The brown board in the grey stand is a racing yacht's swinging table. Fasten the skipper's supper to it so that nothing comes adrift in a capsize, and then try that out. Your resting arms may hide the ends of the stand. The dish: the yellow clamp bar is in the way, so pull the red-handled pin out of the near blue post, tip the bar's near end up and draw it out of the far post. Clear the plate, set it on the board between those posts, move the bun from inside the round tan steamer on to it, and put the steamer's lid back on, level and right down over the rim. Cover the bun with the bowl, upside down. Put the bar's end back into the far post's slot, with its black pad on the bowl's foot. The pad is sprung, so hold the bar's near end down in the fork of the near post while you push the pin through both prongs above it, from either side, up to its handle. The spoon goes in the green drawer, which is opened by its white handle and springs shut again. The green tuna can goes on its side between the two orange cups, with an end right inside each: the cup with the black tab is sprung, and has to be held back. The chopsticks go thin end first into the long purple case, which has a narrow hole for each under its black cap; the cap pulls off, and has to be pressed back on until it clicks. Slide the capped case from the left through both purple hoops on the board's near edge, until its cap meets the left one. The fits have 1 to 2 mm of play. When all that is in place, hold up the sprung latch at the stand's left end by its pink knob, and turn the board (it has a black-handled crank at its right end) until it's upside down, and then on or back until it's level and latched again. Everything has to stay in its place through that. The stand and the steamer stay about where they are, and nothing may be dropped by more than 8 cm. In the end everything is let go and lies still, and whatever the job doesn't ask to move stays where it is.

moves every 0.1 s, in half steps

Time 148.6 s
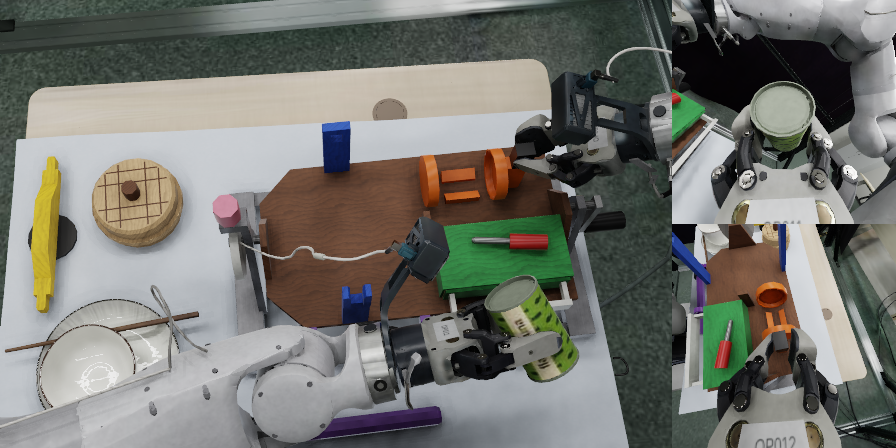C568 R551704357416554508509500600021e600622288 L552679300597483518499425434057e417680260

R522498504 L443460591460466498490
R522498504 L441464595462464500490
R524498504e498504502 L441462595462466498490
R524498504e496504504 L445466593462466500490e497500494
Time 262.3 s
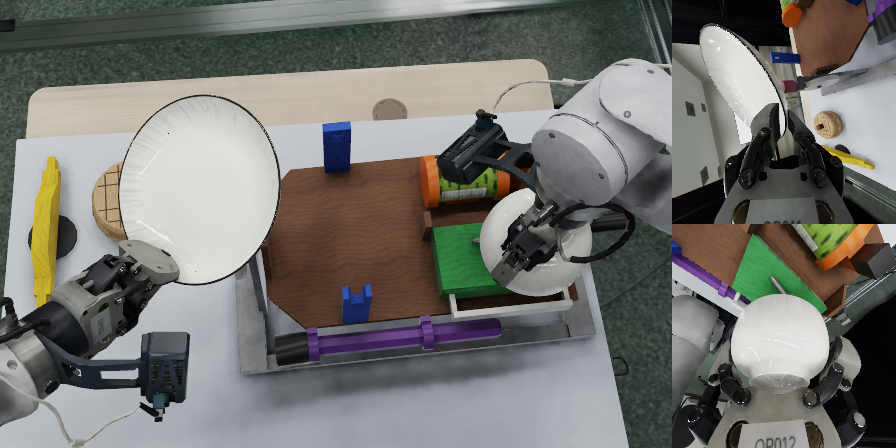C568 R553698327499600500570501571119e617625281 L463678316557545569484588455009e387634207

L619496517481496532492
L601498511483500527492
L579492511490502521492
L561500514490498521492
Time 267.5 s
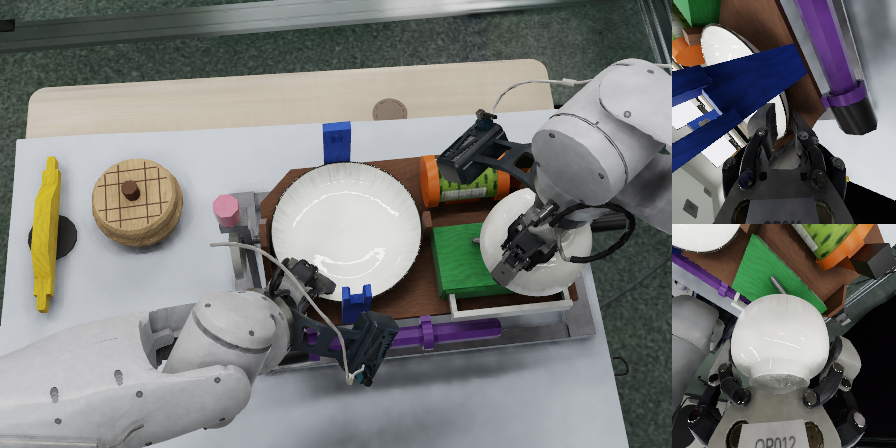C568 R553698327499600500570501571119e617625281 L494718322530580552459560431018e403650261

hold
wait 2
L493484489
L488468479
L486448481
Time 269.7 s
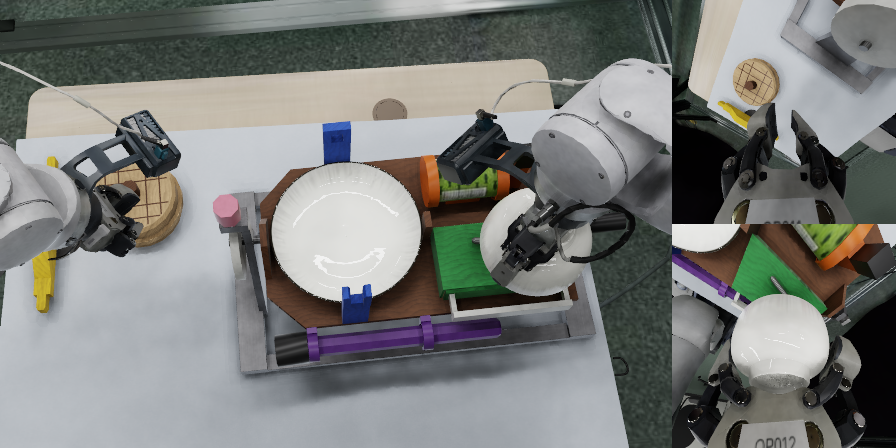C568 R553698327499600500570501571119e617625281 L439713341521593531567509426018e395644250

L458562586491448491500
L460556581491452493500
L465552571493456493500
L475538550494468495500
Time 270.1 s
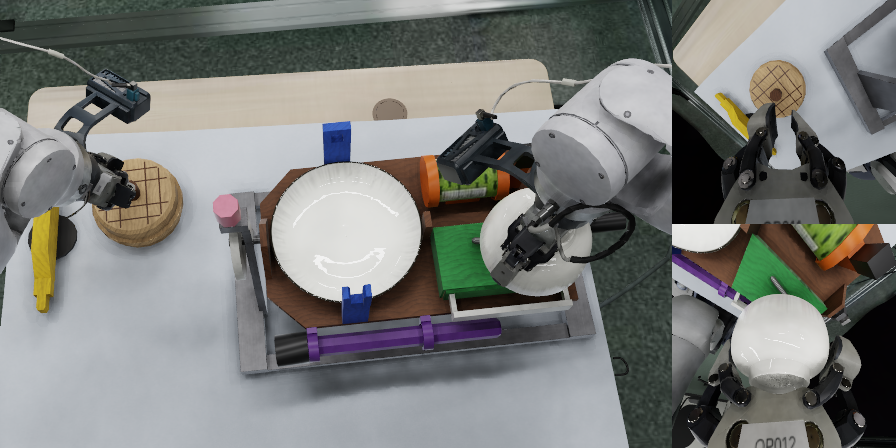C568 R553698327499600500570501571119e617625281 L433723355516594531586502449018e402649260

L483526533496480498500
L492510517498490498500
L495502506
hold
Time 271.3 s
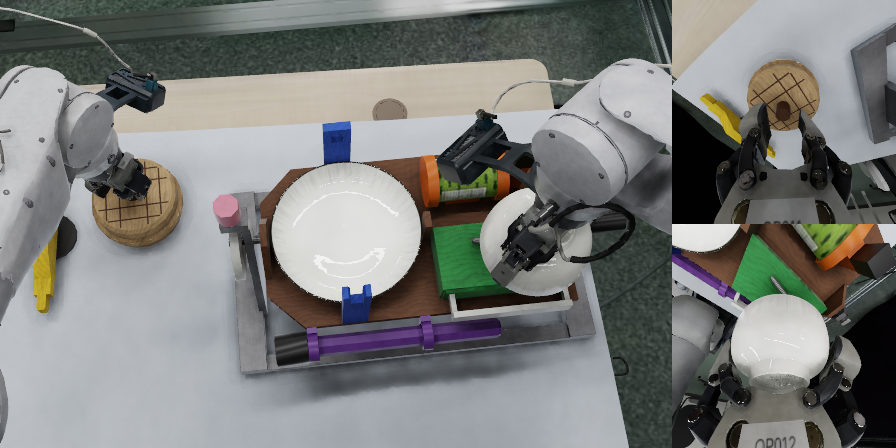C568 R553698327499600500570501571119e617625281 L431736360506599513590500456039e420654275

L498520502
L498510500
L498500502
hold
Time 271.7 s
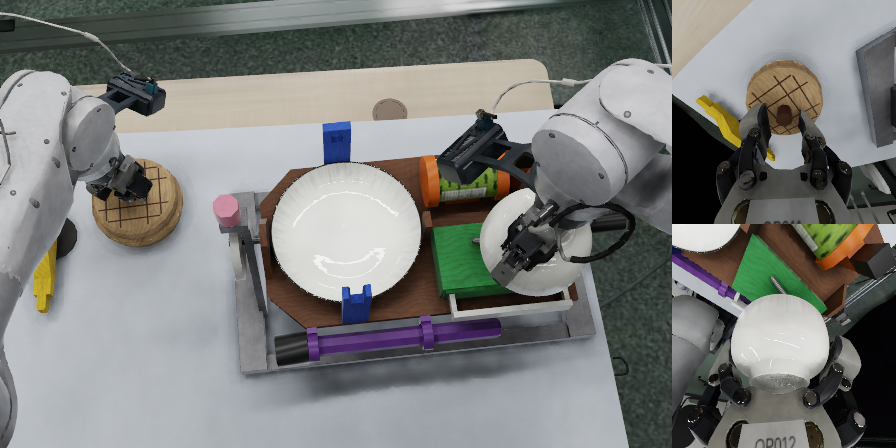C568 R553698327499600500570501571119e617625281 L431738360506599513590500457039e421655276

hold
L500500500500502502461
L500500500500502502461
L500500500500500500475
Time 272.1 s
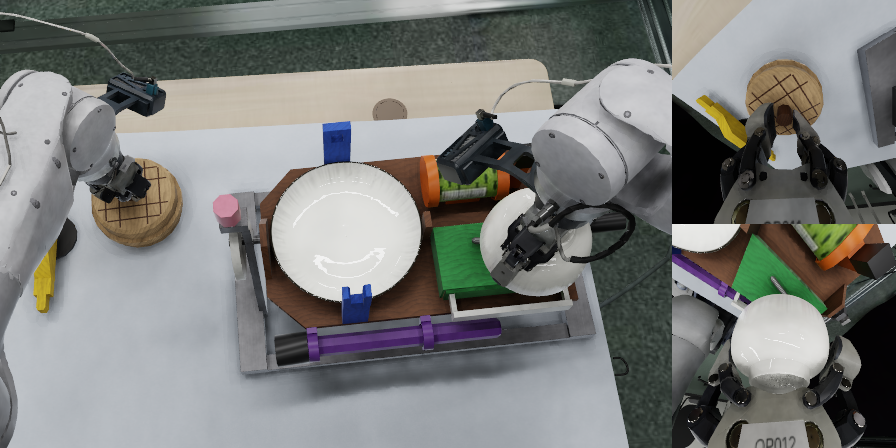C568 R553698327499600500570501571119e617625281 L431738360506599513590500457022e421655276

L500500500500500500478
L500500500500500500478
L500500500500500500478
L500500500
L500500502
L500476500
L502452500
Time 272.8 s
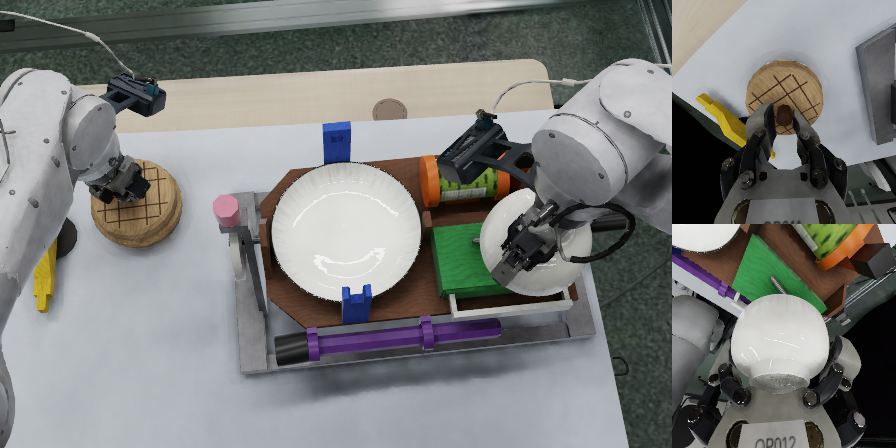C568 R553698327499600500570501571119e617625281 L431736359505599511590500456022e420654275

L502440500
L502442498
L502466456
L506486418
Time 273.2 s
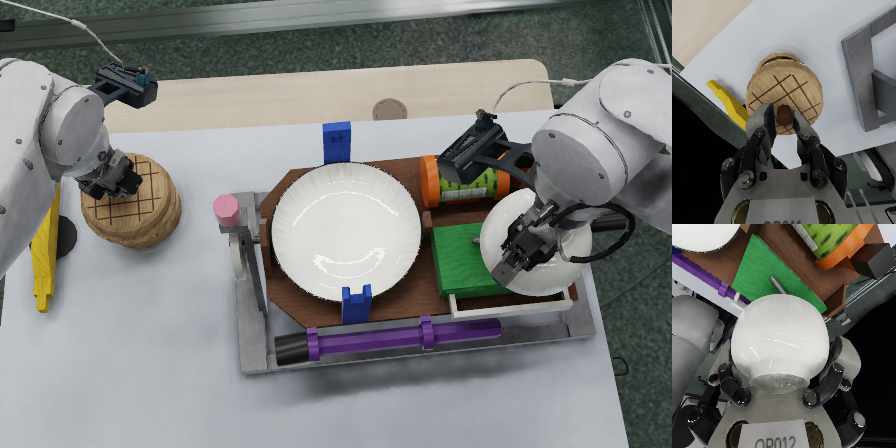C568 R553698327499600500570501571119e617625281 L431727356505599513590501457022e414650272

L508500394
L510504392
L510504394
L508506394
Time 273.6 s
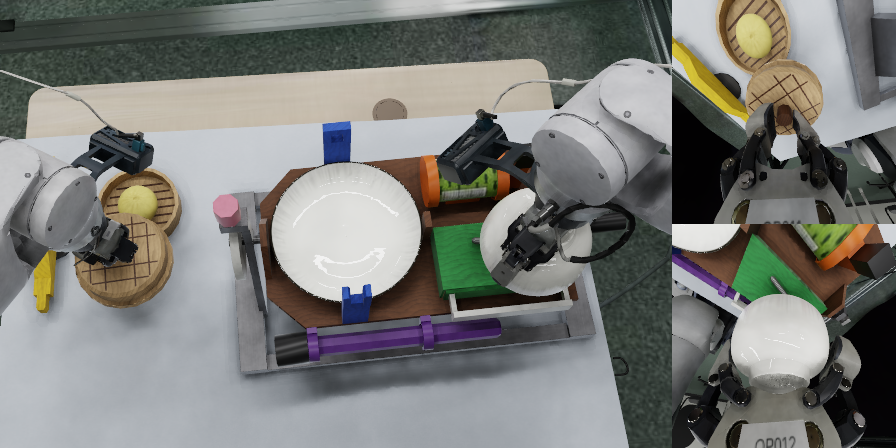C568 R553698327499600500570501571119e617625281 L432728335505599513590501457022e399648256

L507528428
L504548458
L502562480
L497566492
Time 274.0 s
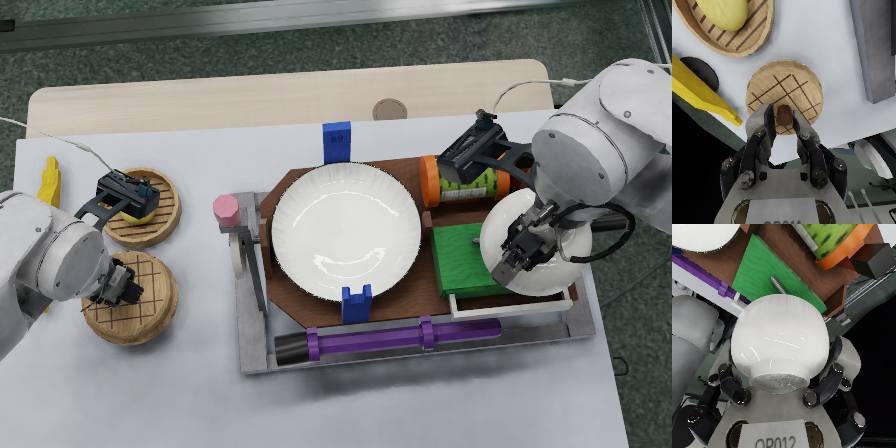C568 R553698327499600500570501571119e617625281 L433737325506599513590501456022e395649250

L498550498
L500532498
L500514500
L500504500
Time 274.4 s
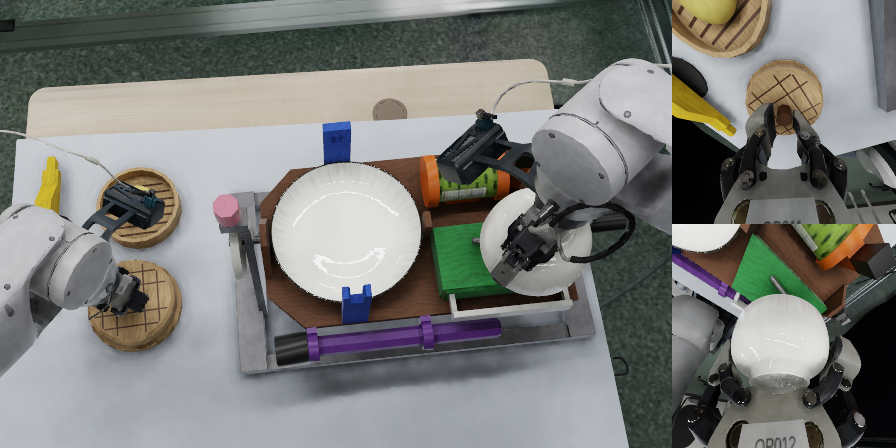C568 R553698327499600500570501571119e617625281 L433743325506599512590500457022e396652251

hold
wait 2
L500500502500500498540
L500500500500500498540
L500500500500498500533
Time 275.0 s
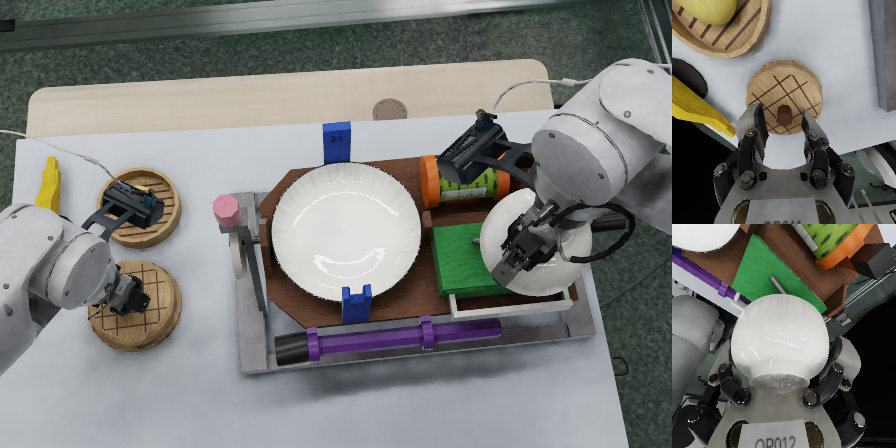C568 R553698327499600500570501571119e617625281 L432743325506599512590500457053e396652251

L500500500500498500513
hold
hold
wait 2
L500476504
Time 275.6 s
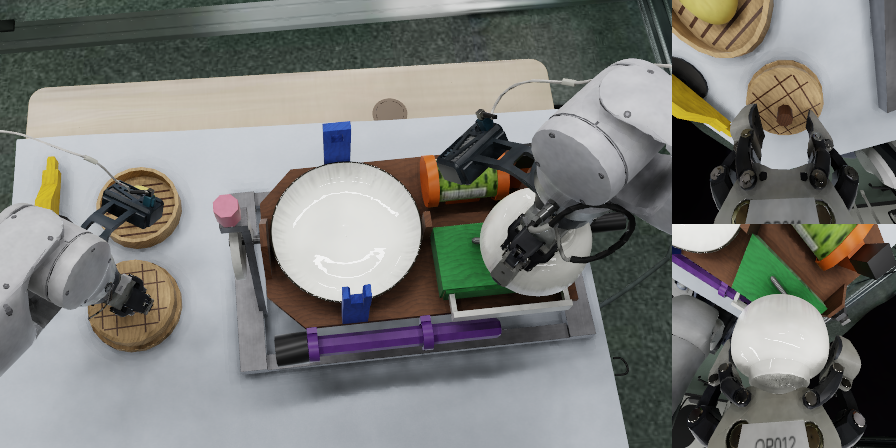C568 R553698327499600500570501571119e617625281 L432743325506599513590500457060e396652251

L501454508502500500500
L499462552508502499500
L498484586511504495500
L494500608511504495500
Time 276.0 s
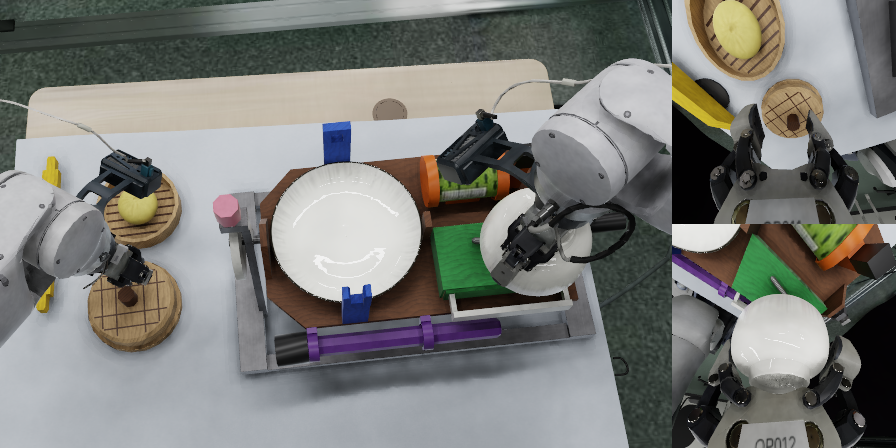C568 R553698327499600500570501571119e617625281 L433738333508598515589500455060e398651254

L491506618511504495500
L492506610510504497500
L491506598510502497500
L494502570508500499500e547520538
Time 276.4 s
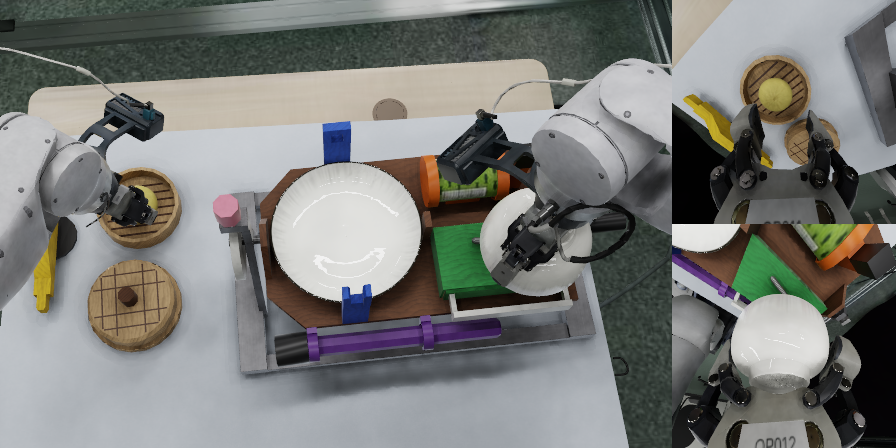C568 R553698327499600500570501571119e617625281 L432739356512597523588500452060e410655267

L492500545e534516525
L498502520
L497502506
hold
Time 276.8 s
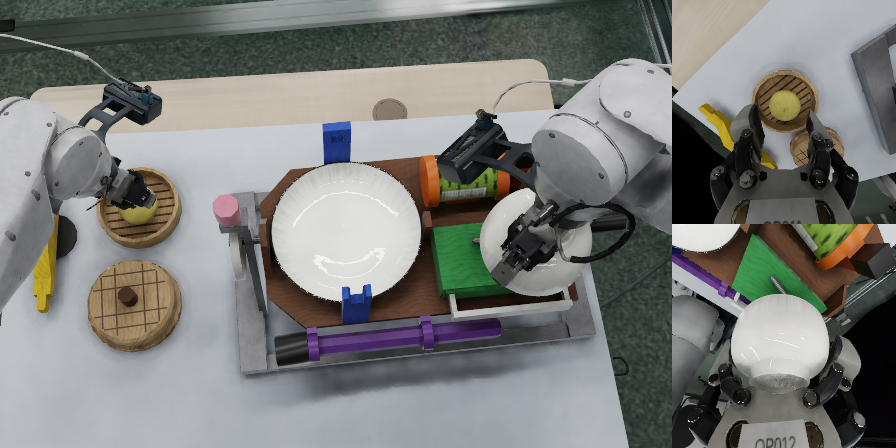C568 R553698327499600500570501571119e617625281 L431739361512596524588501452060e413657270

hold
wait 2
L500506498
L500512498
L500512498
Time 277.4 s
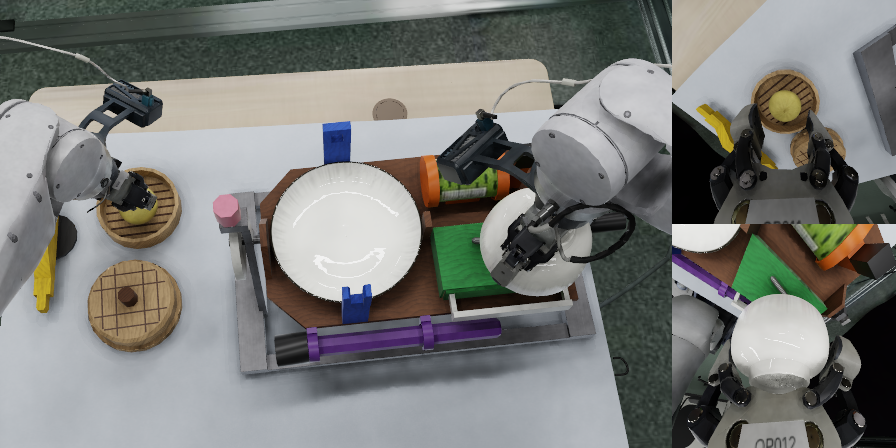C568 R553698327499600500570501571119e617625281 L431740360512596524588501452060e414657270

L498514496
L498516496
L498514496
L500512498
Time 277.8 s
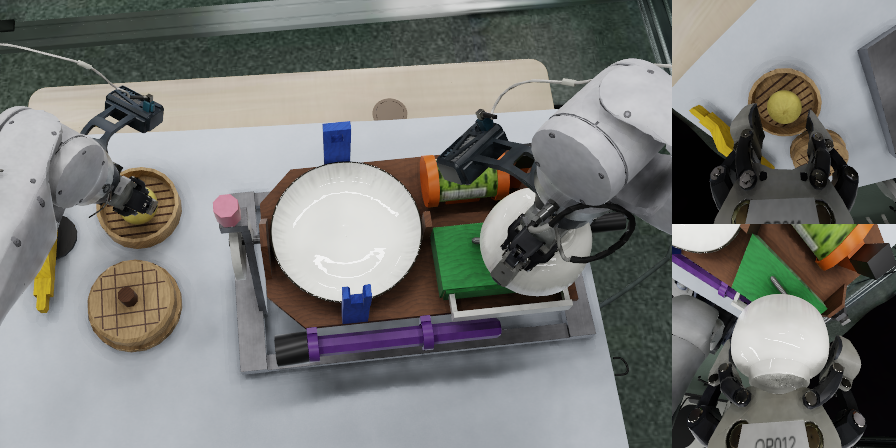C568 R553698327499600500570501571119e617625281 L431743360512596524588501452060e414658270

L500514500
L498514500
L498514500
L500516500
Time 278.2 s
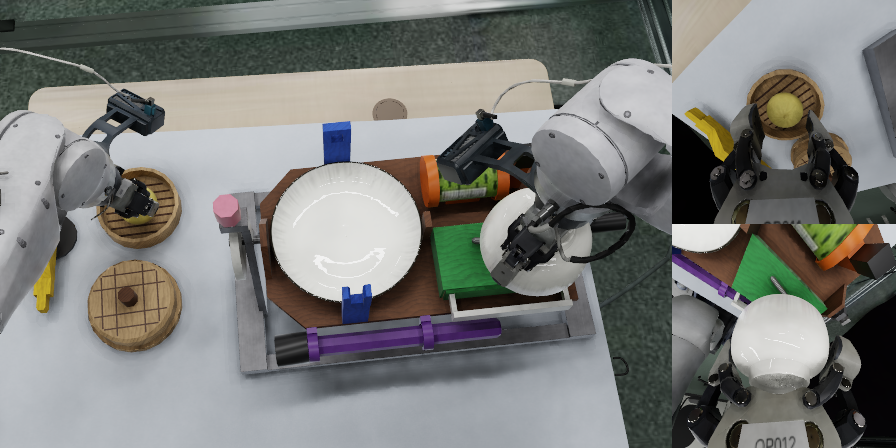C568 R553698327499600500570501571119e617625281 L431745360512596524588501452060e415659270

L500514498
L498514498
L498514500
L500514500
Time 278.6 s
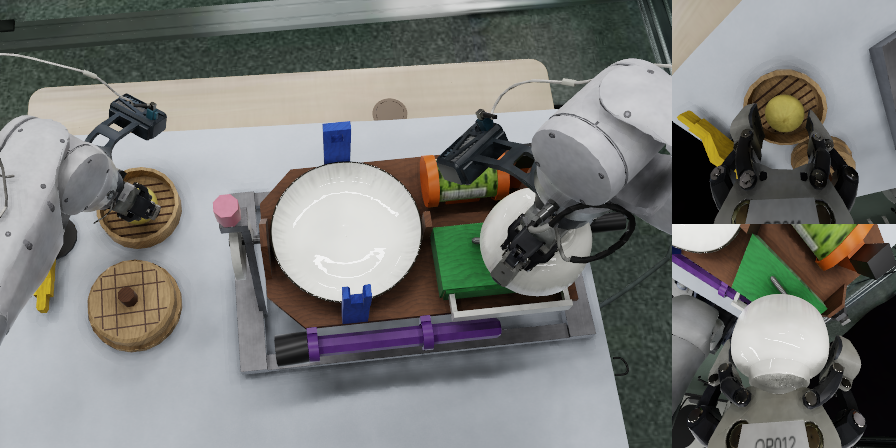C568 R553698327499600500570501571119e617625281 L431748360512596524588501452060e416660271

L500514500
L500516500
L498514498
L498508498
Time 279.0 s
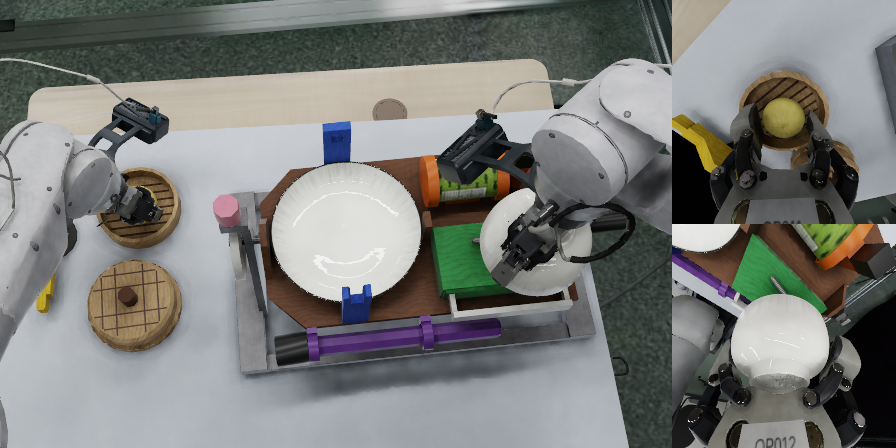C568 R553698327499600500570501571119e617625281 L431750360512596524588501452060e417662271

hold
hold
hold
L500502500500502500460
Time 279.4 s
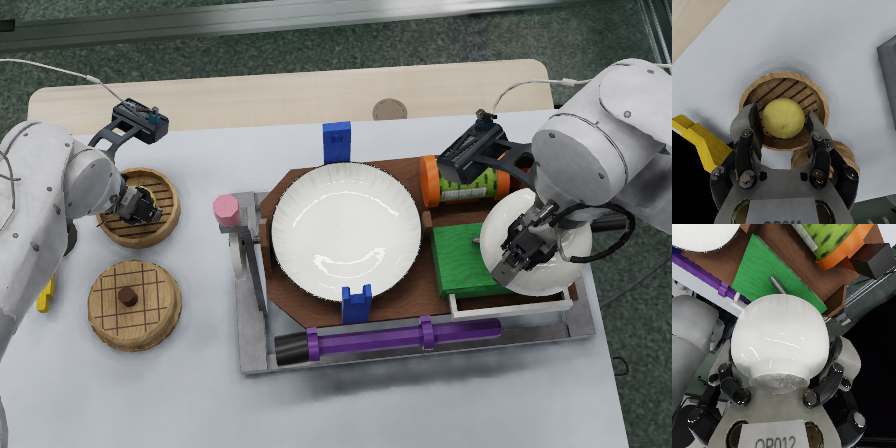C568 R553698327499600500570501571119e617625281 L431750360512596524588501452055e417662271

L500502500500502498460
L500500500500500500460
L500500500500500500460
L500500500500500500460
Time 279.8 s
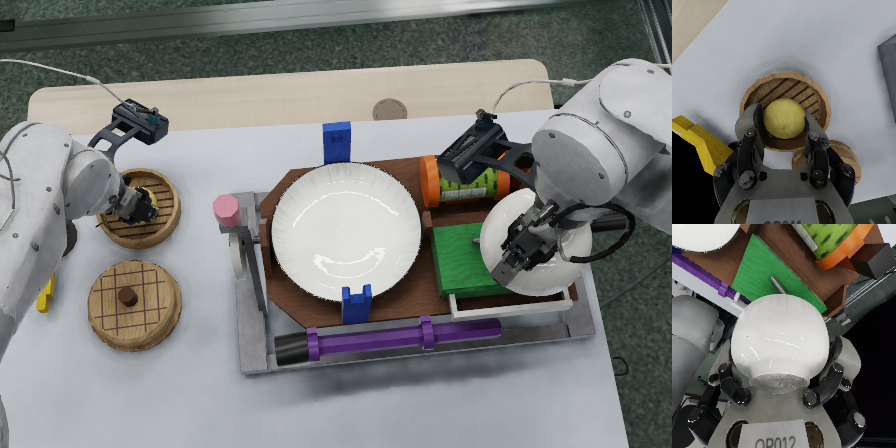C568 R553698327499600500570501571119e617625281 L431751360513596524587501451049e417662271

hold
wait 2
L500478500
L500458500
L509438507
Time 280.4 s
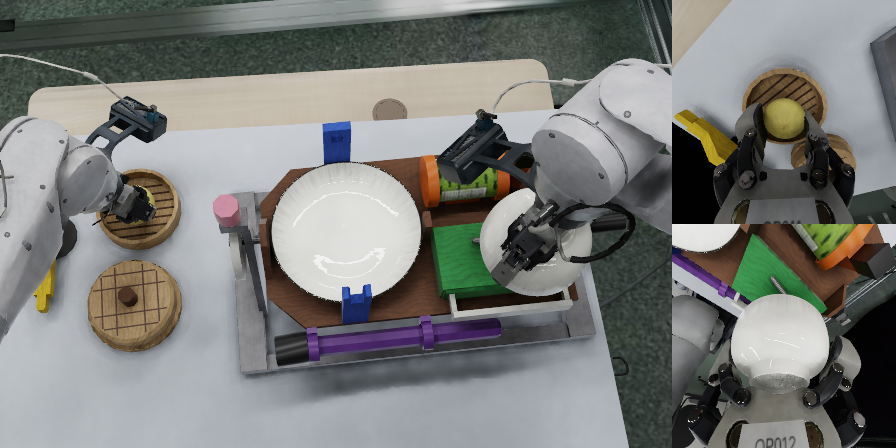C568 R553698327499600500570501571119e617625281 L431746359512597523587501452049e415659270

L519428510504500500490
L541414516506500503490
L554402521506500505490
L568394524508502505490
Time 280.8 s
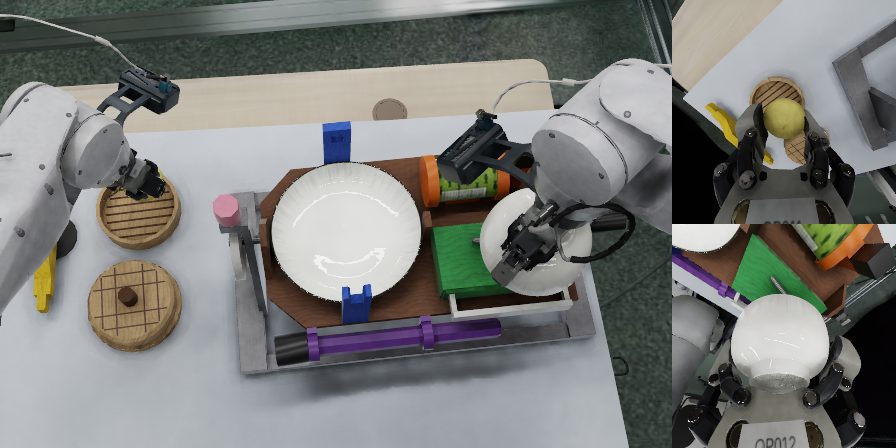C568 R553698327499600500570501571119e617625281 L438730362508596525588505453049e414653271

L568392524507502507490
L570394523505502507490
L570394525506502505490
L571402519506504505490
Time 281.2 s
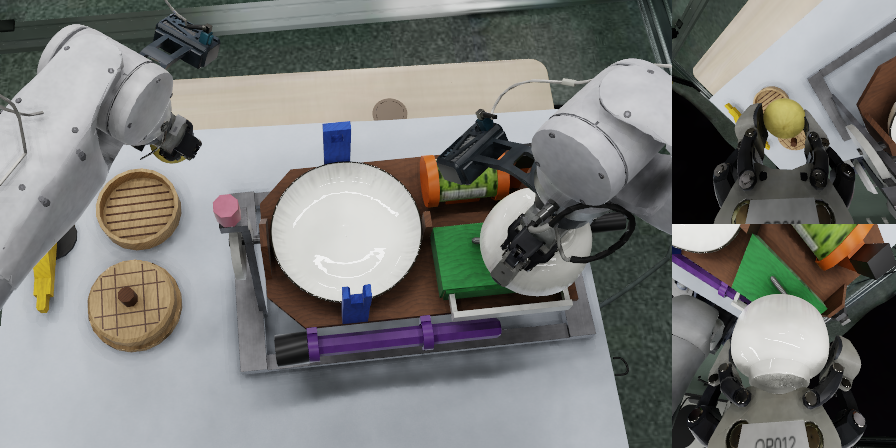C568 R553698327499600500570501571119e617625281 L451710365503596527587511452049e418646275

L569408512508504505490
L572428501506506501490
L573442493504508498490
L574466479504508496490
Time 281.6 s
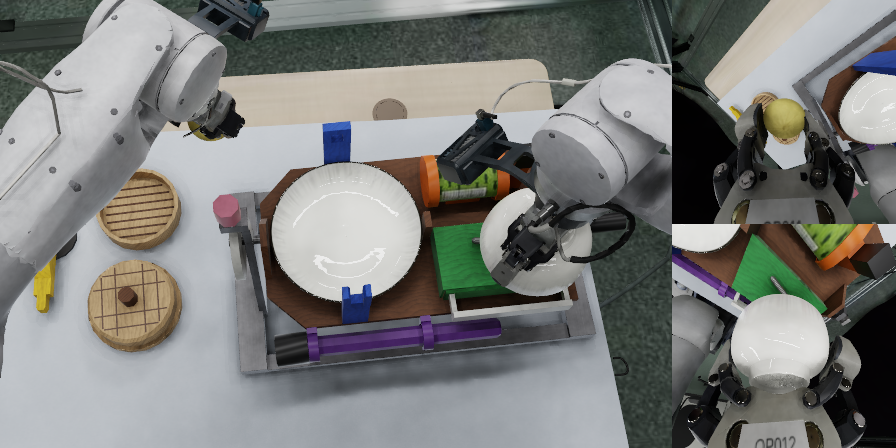C568 R553698327499600500570501571119e617625281 L465698365504595530585513449049e422641278

L577478471505510494490
L578500455503514492490e492488495
L579516447501516490490e489494493
L574534437501518490490
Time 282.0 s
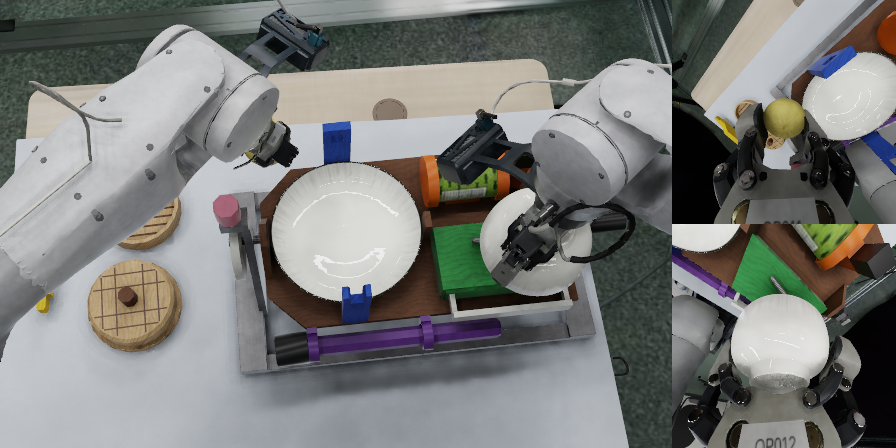C568 R553698327499600500570501571119e617625281 L482698356513594532581509442049e421640278

L577546433501518486490
L577554427499518488490
L577550427499518488490
L559546443499512490490
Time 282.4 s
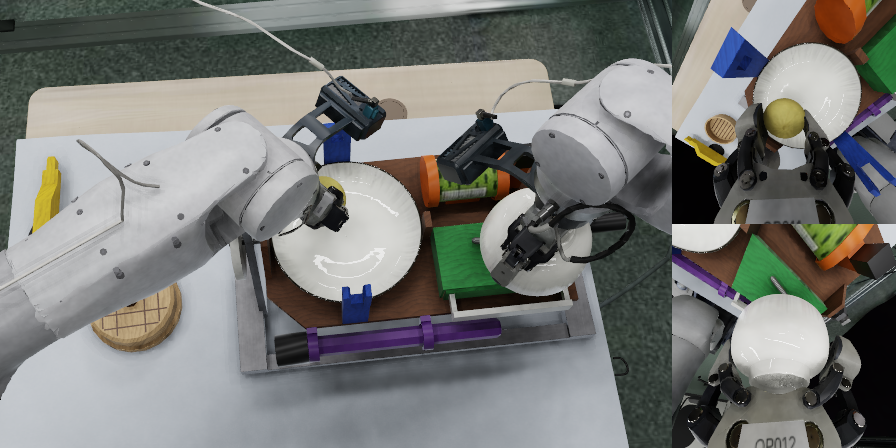C568 R553698327499600500570501571119e617625281 L498708342525592530574502432049e419646276

L540544460499508494490
L524542476
L518538482
L509522491
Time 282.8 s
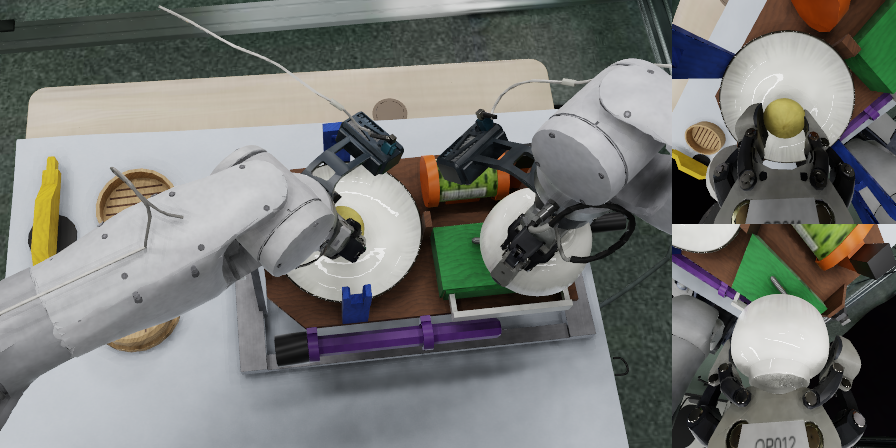C568 R553698327499600500570501571119e617625281 L502716338527592529572500430048e420651276

L504506496
hold
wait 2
L502502502
L502508500
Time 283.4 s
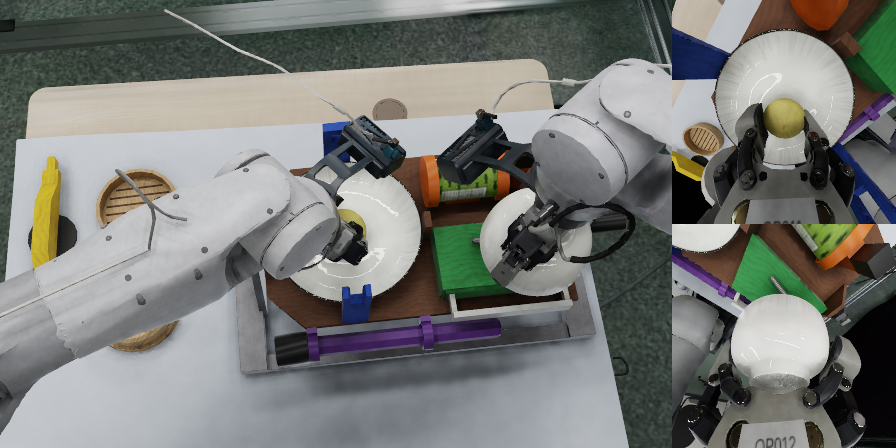C568 R553698327499600500570501571119e617625281 L503717338528592529572500430048e420651276

L502512500
L500514500
L500514500
L500516500
